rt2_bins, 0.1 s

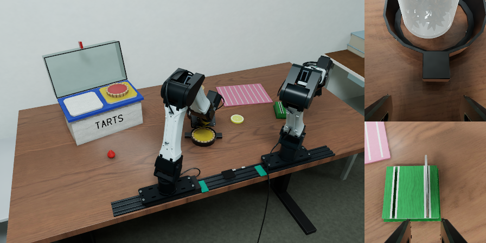R 226 -460 165, 64 -29 -71, -42 -91 -1, 26. L 322 -8 47, 70 -15 -70, -22 -98 -1, 58. Camera -728 453 922, 75 -27 -61, -33 -94 0

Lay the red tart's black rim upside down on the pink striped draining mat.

0 128 128 128 128 128 128 182 128 128 128 128 128 128 95
